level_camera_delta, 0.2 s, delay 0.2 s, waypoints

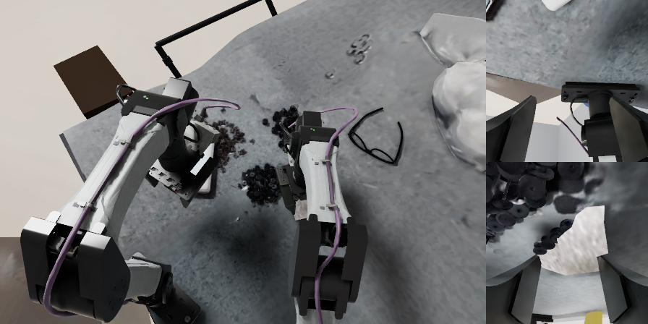R 156 800 259, 7 100 -5, 98 -6 20, 65. L -151 672 251, 0 100 -2, 83 -1 -56, 82. Camera 814, 0 90 43, 100 0 0

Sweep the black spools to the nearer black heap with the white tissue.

R450500510494535503495 L501500501500500500500
